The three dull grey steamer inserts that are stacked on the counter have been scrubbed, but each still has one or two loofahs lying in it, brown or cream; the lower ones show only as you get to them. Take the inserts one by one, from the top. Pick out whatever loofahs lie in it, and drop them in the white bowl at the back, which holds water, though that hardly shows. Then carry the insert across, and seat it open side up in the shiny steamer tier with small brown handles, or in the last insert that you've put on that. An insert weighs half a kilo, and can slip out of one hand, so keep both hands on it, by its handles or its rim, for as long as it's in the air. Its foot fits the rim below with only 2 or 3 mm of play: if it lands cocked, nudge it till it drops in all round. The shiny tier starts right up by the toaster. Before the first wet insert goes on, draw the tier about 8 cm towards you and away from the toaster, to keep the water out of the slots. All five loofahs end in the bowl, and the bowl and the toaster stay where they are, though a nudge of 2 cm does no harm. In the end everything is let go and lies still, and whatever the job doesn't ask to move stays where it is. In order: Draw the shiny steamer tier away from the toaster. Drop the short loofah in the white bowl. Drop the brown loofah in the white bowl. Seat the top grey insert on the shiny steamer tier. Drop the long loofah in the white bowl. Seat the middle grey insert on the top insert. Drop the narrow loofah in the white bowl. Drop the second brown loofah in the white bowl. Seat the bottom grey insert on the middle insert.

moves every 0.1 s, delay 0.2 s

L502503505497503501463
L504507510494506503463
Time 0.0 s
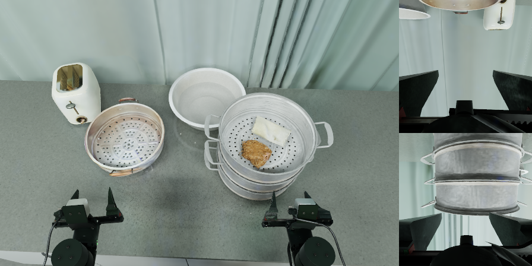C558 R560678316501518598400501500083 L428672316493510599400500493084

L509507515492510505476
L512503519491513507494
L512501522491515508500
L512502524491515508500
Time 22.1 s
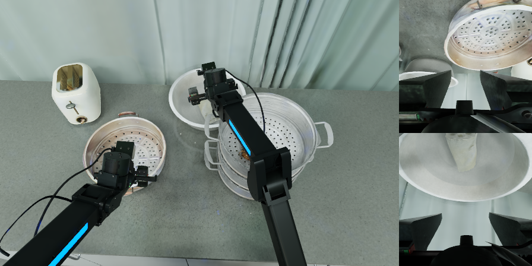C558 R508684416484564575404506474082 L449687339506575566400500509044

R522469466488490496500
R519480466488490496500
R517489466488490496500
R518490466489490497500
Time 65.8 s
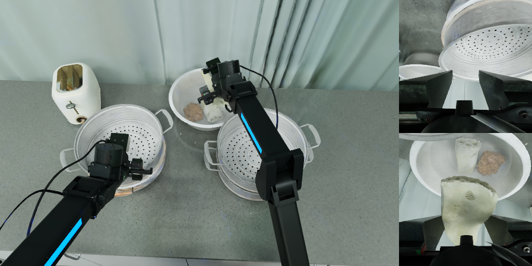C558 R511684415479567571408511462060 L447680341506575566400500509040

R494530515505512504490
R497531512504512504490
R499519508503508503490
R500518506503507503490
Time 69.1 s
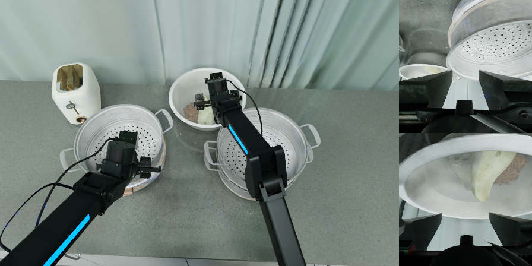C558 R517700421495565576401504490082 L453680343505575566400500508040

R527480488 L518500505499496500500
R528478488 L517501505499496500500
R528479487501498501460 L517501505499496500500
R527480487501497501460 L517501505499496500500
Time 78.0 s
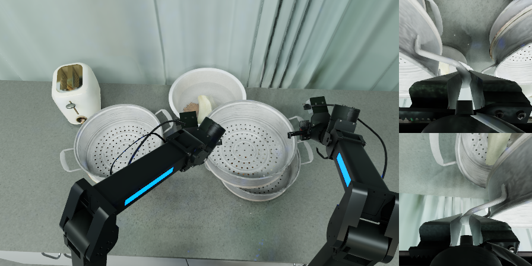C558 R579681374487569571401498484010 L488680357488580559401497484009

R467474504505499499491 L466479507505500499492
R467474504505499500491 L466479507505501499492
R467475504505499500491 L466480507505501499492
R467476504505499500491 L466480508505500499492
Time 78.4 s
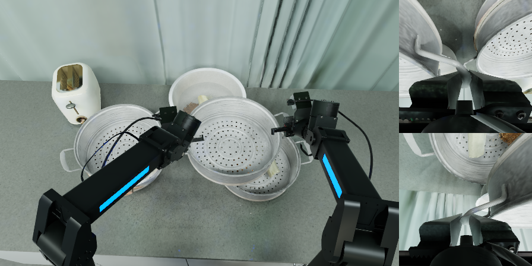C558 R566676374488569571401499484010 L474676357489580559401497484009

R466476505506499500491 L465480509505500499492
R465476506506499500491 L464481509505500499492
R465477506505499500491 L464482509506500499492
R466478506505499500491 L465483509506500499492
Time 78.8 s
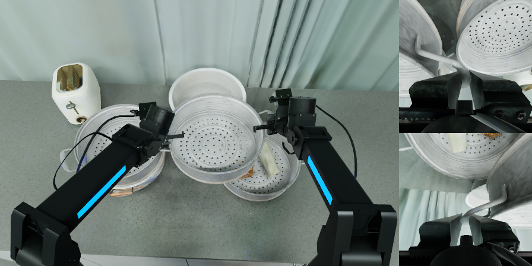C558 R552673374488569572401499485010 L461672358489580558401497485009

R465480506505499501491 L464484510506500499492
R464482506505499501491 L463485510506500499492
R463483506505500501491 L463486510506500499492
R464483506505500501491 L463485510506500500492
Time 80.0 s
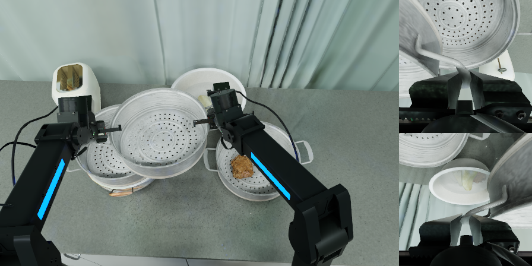C558 R510669377490568573401502485010 L419670361492581557401500486009

R464487506503500502491 L462487514507501501492
R464489505503500502491 L462487513507501501492
R464490505503500502491 L462488513507501501492
R464491505503500502491 L462489513507501502492
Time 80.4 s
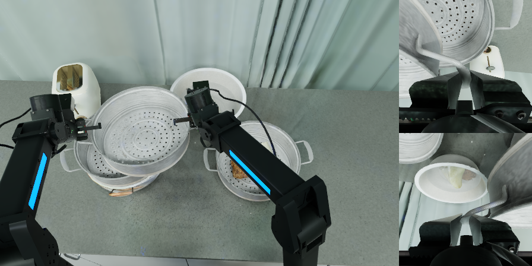C558 R497669378491567573401502486010 L405670363493581558401501486009

R478491504502500502491 L476489512507501502492
R481493504 L480490512507501502492
R481493504502500502491 L479490514507501502492
R479494505503501502491 L476490514507502502492
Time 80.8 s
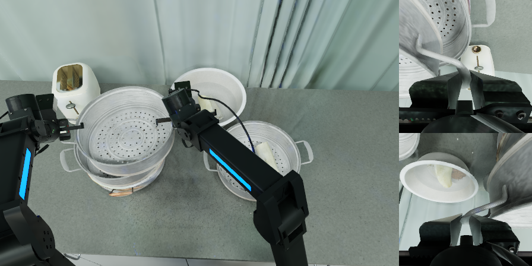C558 R487670379491568573401503486010 L395671363493582557401501486009

R486493504503501502491 L482489512507502502492
R489494504503500502491 L487490511507501502492
R491494504502500502491 L489491512507501502492
R491495505503500502491 L489491513507501502492
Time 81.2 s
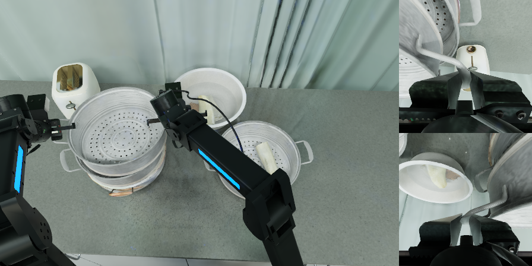C558 R481671379492567573401502487010 L389673364493582558401501487009

R492494504503500502491 L489490512507501502492
R492493505503500502491 L490489512508501502492
R492492505503500502491 L490489513508501502492
R492493504503500502491 L490489513508502502492
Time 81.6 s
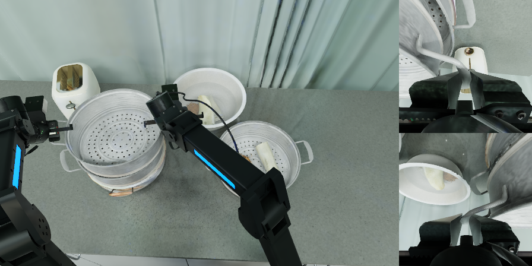C558 R478673379492568573401502487010 L386675364494582557401501487009

R494493504503500502491 L492489513508502502492
R496491504503500502491 L494487512508501502492
R497489505503500502491 L496485513508501502492
R498489505503500502491 L497485513508501502492
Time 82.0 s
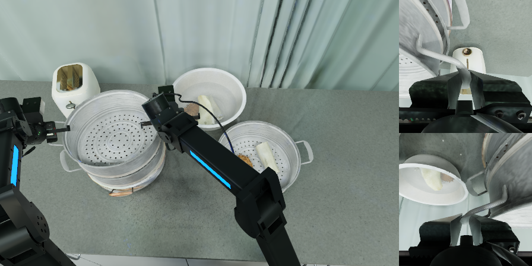C558 R476675379492567573401502487010 L384676365494582557401502487009

R499490504503500502491 L497485512507501502492
R499489504503500502491 L497485512507501502492
R499491503 L498487511507501502492
R500494501 L499491508505501501492
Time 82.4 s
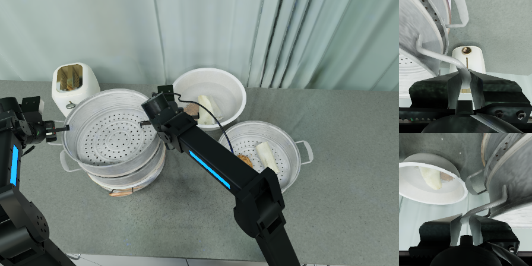C558 R476673380492566575401502488010 L384675366493580559401501487009

R499497499 L499494505503500501492
R499500499 L499496502
R499501499 L499497502
R498501498 L498497501
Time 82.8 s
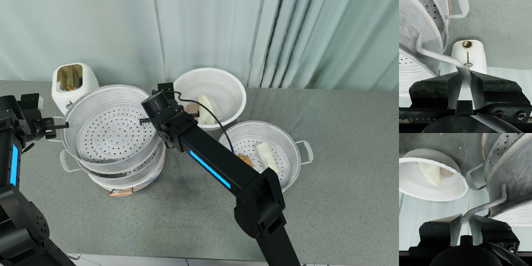C558 R476672381492565576401502489010 L384673368494579562401501488009

R498501498 L498497501
R498501498 L498498500
R498501498 L498498500
R498502498
R498502498
R499502499
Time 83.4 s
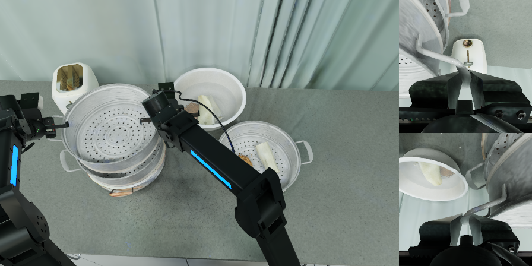C558 R476671381492565576401501488010 L384673368494578562401501489009

hold
R499506498498499500491 L498503499
R499511497 L497506498499500501492
R499515498 L498510498
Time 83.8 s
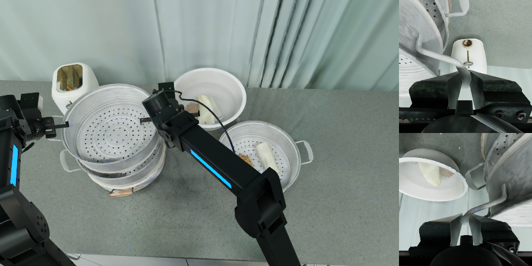C558 R476672381491565575401500488010 L384673368494578562401501489009

R500515499 L499513498
R502513500 L499513498
R502509500 L500510499
R502509500 L500510500
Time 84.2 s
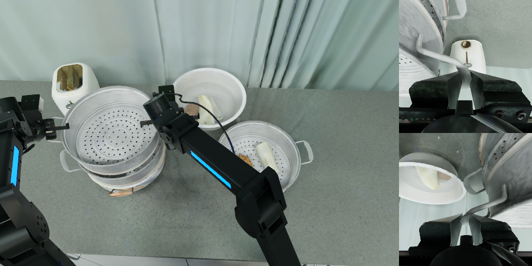C558 R475675380489566575401499486010 L383675367493578562401500488009

R502510500 L500511500
R502511500 L500513500
R503511500 L501512499
R502508500 L500509499
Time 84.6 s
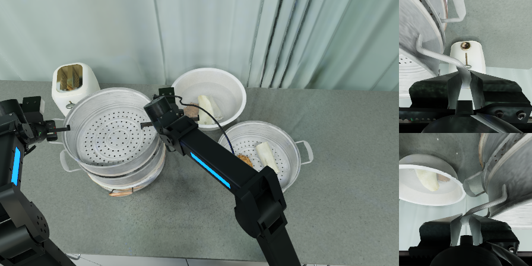C558 R475677380489566575401499486010 L383677367492578562401499488009

R502506501 L500507500
R502505500 L501507499
R502505500 L501507499
R502505501 L500507499
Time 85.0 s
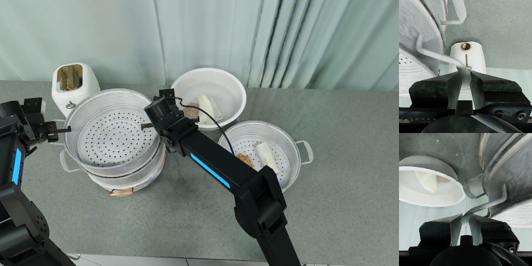C558 R475678380489566575401499486010 L383678368492578562401499489009

R502505501 L500506499
R502504500 L500505499
R502504500 L500505498
R502504501 L500504498
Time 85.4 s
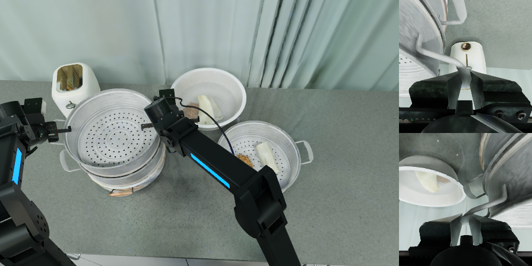C558 R475678380489566575401500486010 L383678368493578563401500489009

R502503501 L500503498
R501503500 L500503498
R501503500 L500503498
R501503500 L500503498
R500502500 L500502498
R500502500 L500502498
L501501498
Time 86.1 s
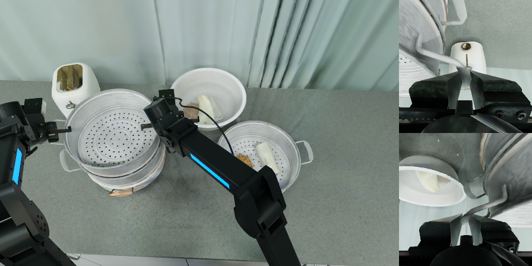C558 R475679380490566575401500487010 L383679368493578563401500489009

hold
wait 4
R500501499499500501531 L500500499499500500532
R500501499499500501531 L500500499499500500532
R498500499499499500524 L503500501500502500524
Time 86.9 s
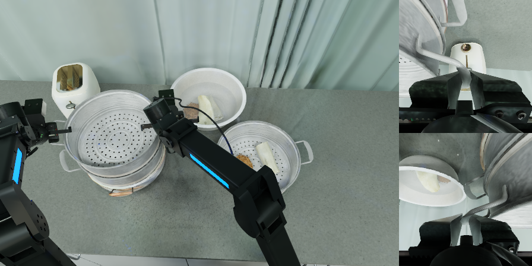C558 R476679380491566575401500488016 L382679367491578562401499487016

R492495499500497502505 L510498506502504498506
R490495498501496502500 L510498506502505498500
R493497498500497502500 L506498504502503499500
R496497499 L503498503
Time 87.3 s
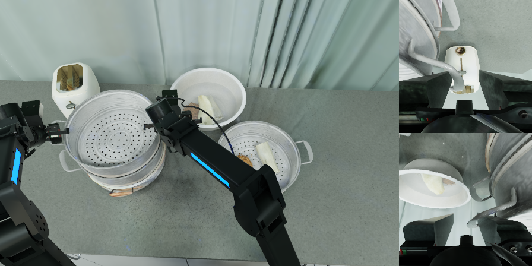C558 R477680381493567574401501490039 L381680366491579561401499486040

R500484498499499502500 L502490498501502501500
R503472496498499503500 L503482494500502502500
R514468494497499504500 L506477490500503502500
R525472494495500504500 L510477488500503502500
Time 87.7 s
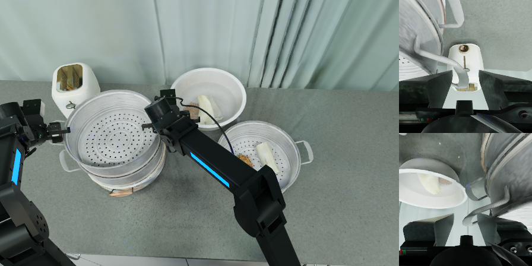C558 R476675380489567573401499487039 L382676366491578562401498488040

R534486495494500502500 L515481487500503502500
R537497495494500501500 L519483487499503501500
R536505495495499500540 L523490487499503500500
R536506496496499499540 L523495487
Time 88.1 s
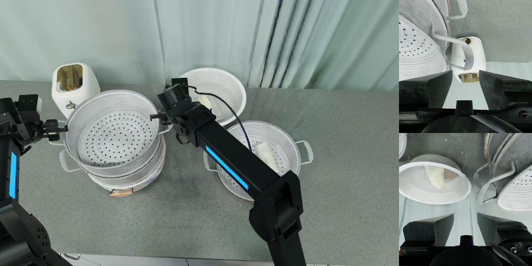C558 R487667378487570570401493488039 L387667362492576564400496492040

R534506498497499499529 L524498488499501500500
R534506499498499499510 L524498489499501500500
R534508499498499499500 L524499490
R534509499498499499500 L524500490499501499500
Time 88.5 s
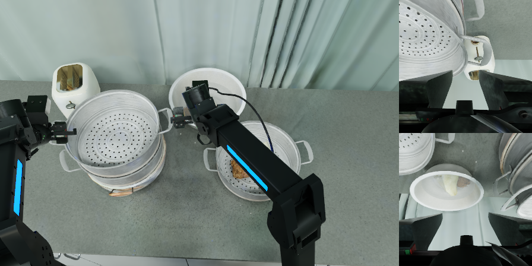C558 R501670376487574566401494488082 L397664358494576564400495496040

R534509499498498499500 L524501489
R534509499 L524501489499501499500
R534509499498499499500 L525501490
R533509499 L524502490499500499500
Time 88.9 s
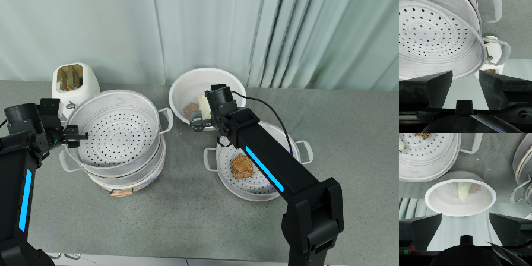C558 R514674375488577563401495487082 L407663355497576565400496499040

R534510499498499499500 L524502490499500499500
R534510499498498499500 L523502490500500499500
R533509499498498499500 L524501490500500499500
R533509498498498499500 L523500491500500499500
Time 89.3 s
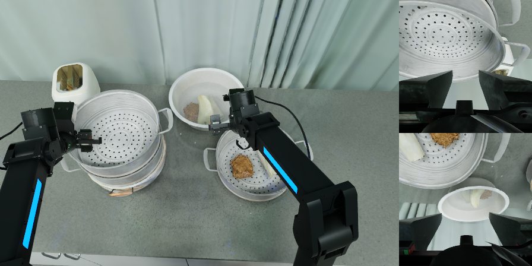C558 R528679374489579560401496487082 L417663351499576565400497502040

R534509498498498499500 L523500492500501499500
R534509498498499499500 L523501491
R534509498498499499500 L524500490499500500500
R533509498498498499500 L523500490499500500500
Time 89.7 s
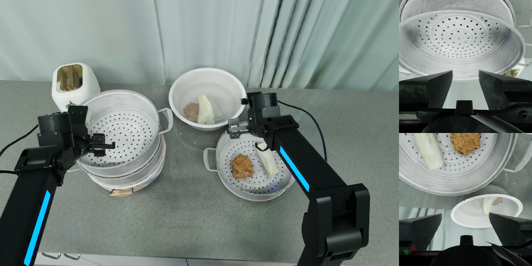C558 R542683372490582557401498487082 L427662348503575566400499505040

R534508498 L522500490499500500500
R533509497498498499500 L522501490499500500500
R520505498 L513501493
R516505498 L510501493
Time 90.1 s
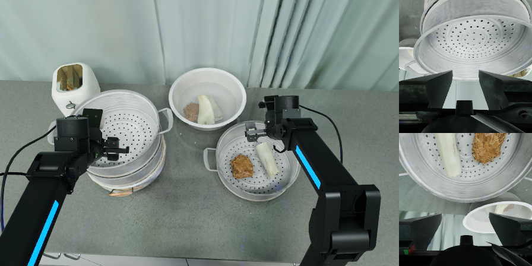C558 R555686371492583555401499486082 L437661345505575566400499509040

R517506498498498500500 L510501493500498500500
R520507498 L512501493
R514505498 L506502496500499500500
R508503498 L504502497
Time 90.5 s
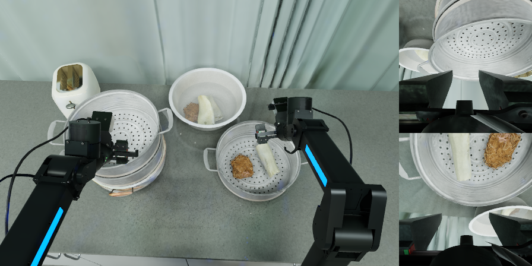C558 R563688371492584553401500486082 L442661343506575566400500509040

R507504498499498501500 L504501497
R510505499498499500500 L505500497
R508504499 L503501497
R507503499 L503501497499499500500
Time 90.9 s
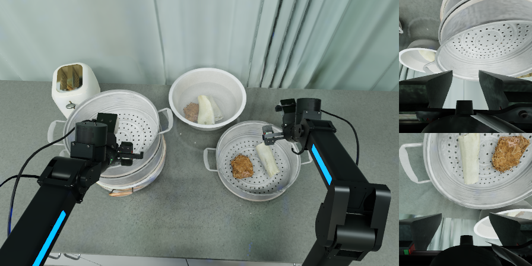C558 R566690370492585552401500485082 L445660342507575566401500510040

R506502499 L503501496
R507502499 L503501496
R505502499 L502500497
R502502499 L499501499
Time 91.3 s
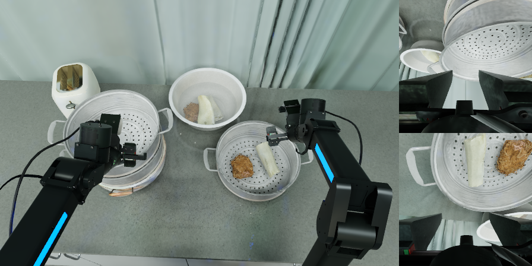C558 R569690370493585552401501485082 L447661341508575565401501511040

L498501499
L497501499
L497501499
L497501499
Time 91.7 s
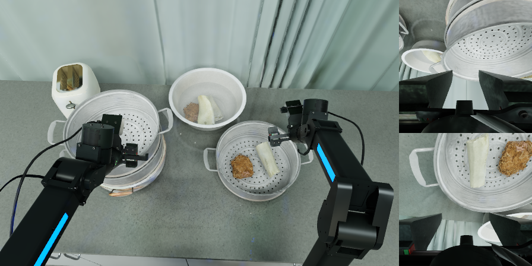C558 R570691370493585552401501485082 L448660341508575566401501511040

L498501499
hold
hold
hold
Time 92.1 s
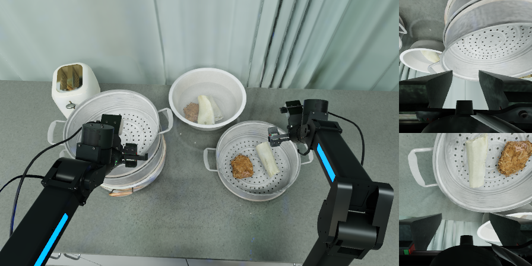C558 R570691370492585552401500484082 L447661341506575566400500509040

hold
R497510499498499498500
R493521499497498496500
R490530498495497494500
R490531498495497494500
R495519499498498496500
